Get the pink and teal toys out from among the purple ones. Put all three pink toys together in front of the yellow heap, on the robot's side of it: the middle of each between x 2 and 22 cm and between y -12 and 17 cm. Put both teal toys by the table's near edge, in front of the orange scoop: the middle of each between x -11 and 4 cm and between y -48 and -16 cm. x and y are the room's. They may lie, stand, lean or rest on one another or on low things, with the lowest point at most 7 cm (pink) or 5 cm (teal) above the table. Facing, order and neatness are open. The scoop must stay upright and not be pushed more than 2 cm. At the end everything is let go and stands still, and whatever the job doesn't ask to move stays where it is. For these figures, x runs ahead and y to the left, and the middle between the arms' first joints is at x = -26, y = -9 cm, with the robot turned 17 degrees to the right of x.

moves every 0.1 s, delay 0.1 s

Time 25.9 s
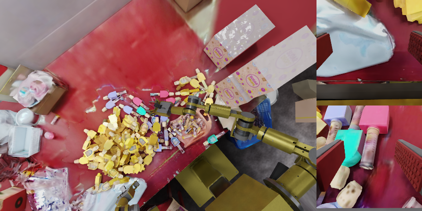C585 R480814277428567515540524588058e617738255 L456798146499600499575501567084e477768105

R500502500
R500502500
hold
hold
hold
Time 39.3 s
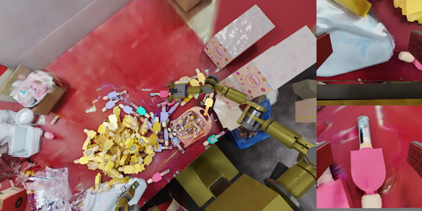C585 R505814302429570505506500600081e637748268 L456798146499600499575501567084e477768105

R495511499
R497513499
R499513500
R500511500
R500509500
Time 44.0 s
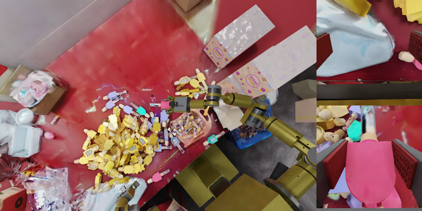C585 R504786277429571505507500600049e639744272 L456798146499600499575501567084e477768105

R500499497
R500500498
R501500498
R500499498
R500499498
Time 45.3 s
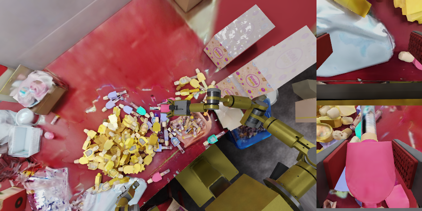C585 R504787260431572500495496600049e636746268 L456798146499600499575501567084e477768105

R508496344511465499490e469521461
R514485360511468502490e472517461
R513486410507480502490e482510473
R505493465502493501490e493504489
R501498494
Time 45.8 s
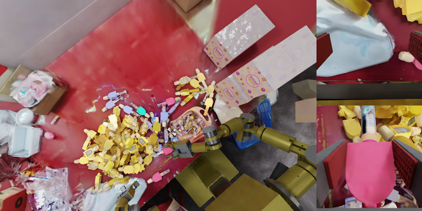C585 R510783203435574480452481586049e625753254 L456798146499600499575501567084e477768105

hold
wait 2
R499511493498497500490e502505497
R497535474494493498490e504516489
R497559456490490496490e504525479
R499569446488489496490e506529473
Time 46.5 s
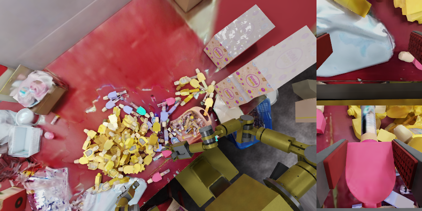C585 R509797193439573468444489582049e626758250 L456798146499600499575501567084e477768105

R502563453488493496490e506525474
R502541470492497498490e504516483
R502516486497499499490e502507492
R501503497
hold
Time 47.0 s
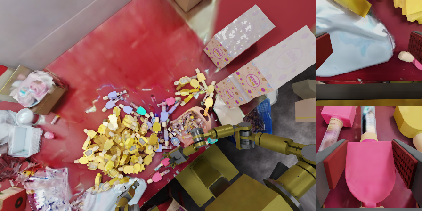C585 R510815179445571456438500578049e628767242 L456798146499600499575501567084e477768105

hold
hold
R499506500
R499512500
R500512500
R500509500
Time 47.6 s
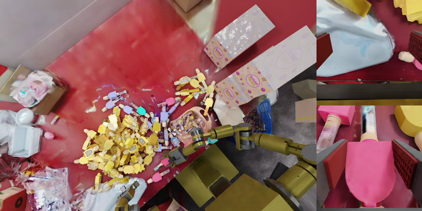C585 R509819179445571456438500578049e629767241 L456798146499600499575501567084e477768105

R500509500
R501508500
R501507500
R500504500500499500514
R500501500500499500511
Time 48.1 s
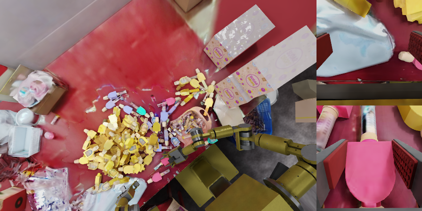C585 R509822179445571456437500578050e629768240 L456798146499600499575501567084e477768105

R500500500500500500509
hold
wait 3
R500495500
R500491501
R499483501
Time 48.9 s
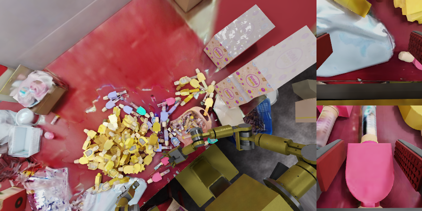C585 R509821179445571456437500578058e629768241 L456798146499600499575501567084e477768105

R500478500
R500469503500500500525e496493505
R500461507500500500525
R499459511500500501519
R500462514500500501505
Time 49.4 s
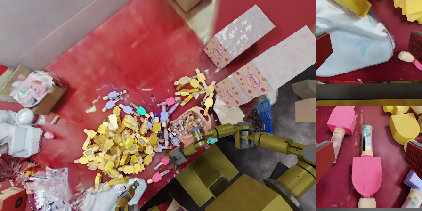C585 R510803182445571455437500578082e626762244 L456798146499600499575501567084e477768105

R501462517
R501462519
R501464520e496476521
R500465520e497473522
R501465523
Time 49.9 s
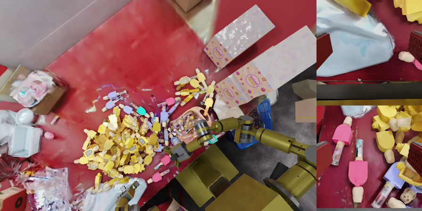C585 R510783191445570455437500578082e624753252 L456798146499600499575501567084e477768105

R501464523
R500480513
R499495504e500493506
Re501496504
hold
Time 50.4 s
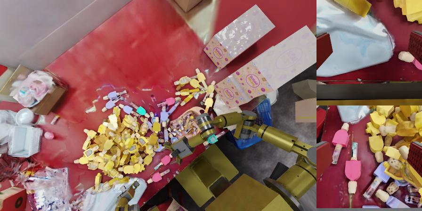C585 R510774197445570455437500578082e623745258 L456798146499600499575501567084e477768105

hold
hold
R500507510500502498500e502498503
R499523540501509493500e506493511
R501541578502517488500e512486521
R507551609503523485500e517480528
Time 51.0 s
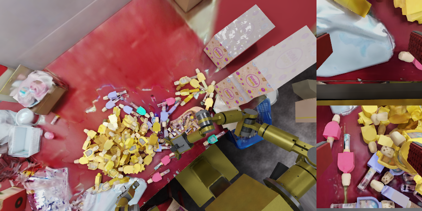C585 R510784214447576464449505586082e626742263 L456798146499600499575501567084e477768105

R518551630503528483500e520475530
R530543637502531484500e522474529
R538531629502529488500e523476526
R536519603502523492500e519480519
R525509565501515495500e511487511
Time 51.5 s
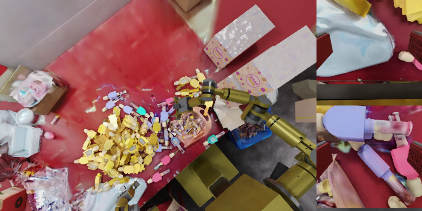C585 R524804281456590493500508600082e635731275 L456798146499600499575501567084e477768105

R510502525501505498500e504494504
R502500504
hold
hold
hold
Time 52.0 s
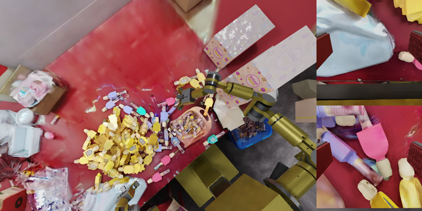C585 R527805287458591495505508600082e637728277 L456798146499600499575501567084e477768105

hold
R495503500500501500485
R491507501499501500485
R490507500499500500488
R492506501
R493506500
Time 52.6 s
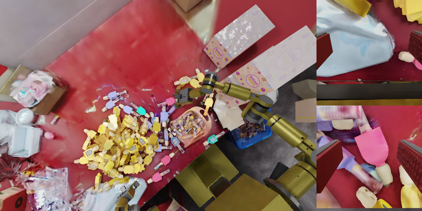C585 R523808287458591495505508600064e634728275 L456798146499600499575501567084e477768105

R493506500
R494506500
R495505500
R495505500
R495504500
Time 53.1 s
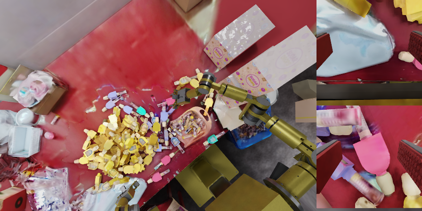C585 R520811287458590495505508600064e630727272 L456798146499600499575501567084e477768105

R497503500
R498503500
R498504500
R499504499
R499503500
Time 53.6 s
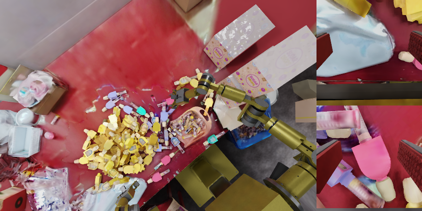C585 R519812287458590495505508600064e628727271 L456798146499600499575501567084e477768105

R499503500
R499503500
R499503500
R499502499
R500502500
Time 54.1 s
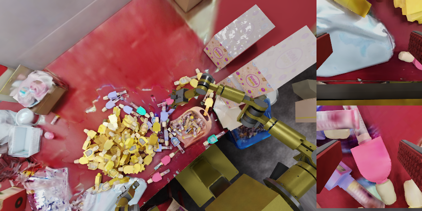C585 R518814287458590495505508600064e627727270 L456798146499600499575501567084e477768105

R500502500
R499502500
R499503500
R499502500
R500502500
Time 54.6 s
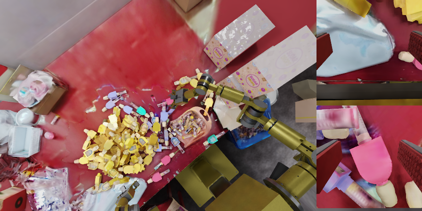C585 R518815287458590495505508600064e626727269 L456798146499600499575501567084e477768105

R500502500
R499502500
R499502500
hold
hold
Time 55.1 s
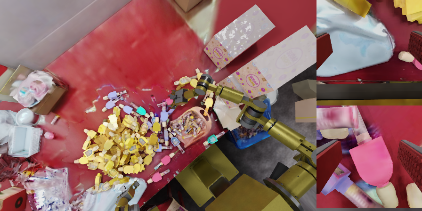C585 R517816287458590495505508600064e626728269 L456798146499600499575501567084e477768105

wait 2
R500505500499500501500
R499509500
R499509499
R499507499
R499506499
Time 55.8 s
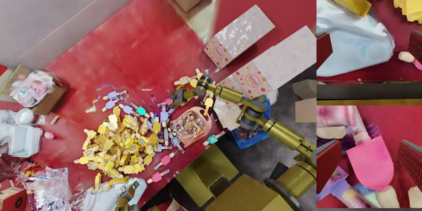C585 R517819288457590494505509599064e625728268 L456798146499600499575501567084e477768105

R499506500
R498504500
R499504499
R501503501
R502503504
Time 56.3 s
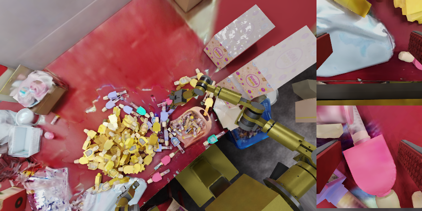C585 R517822288457590494505509599064e624728267 L456798146499600499575501567084e477768105

R503504505
R504504505
R502502504
R502502503
R501501501500499500473
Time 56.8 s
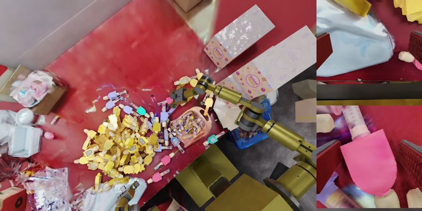C585 R518823290457590494505509599064e624728267 L456798146499600499575501567084e477768105

R500500500500499500473
R499499500500500500481
R500500500500500500481
R500500500500500500481
R500497501
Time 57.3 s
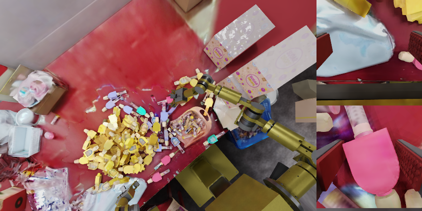C585 R518823290457590494504509600057e623727267 L456798146499600499575501567084e477768105

R500495502
R499489506
R499483508
R499480509500501500490
R499478510
R499478507
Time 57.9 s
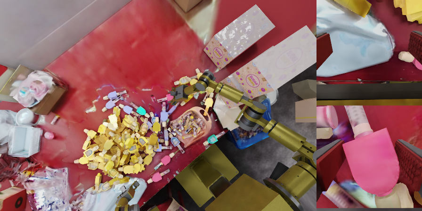C585 R518814294457590494505509599057e623722268 L456798146499600499575501567084e477768105

R499479504
R500470496
R501463489
R502464483
R503467478
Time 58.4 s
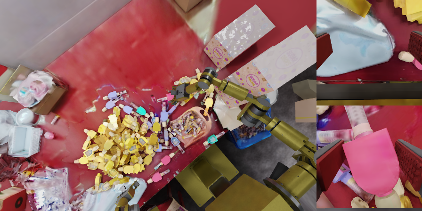C585 R518797289457590494506510599057e627719271 L456798146499600499575501567084e477768105

R502468474
R503470473
R503471471
R503472471
R503472470
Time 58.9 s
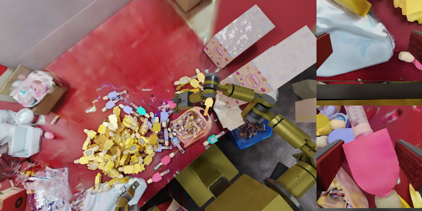C585 R520782274457590494505510599057e631717275 L456798146499600499575501567084e477768105

R503473470
R502473469
R503474468e493498495
R501485481e495503496
R498496495
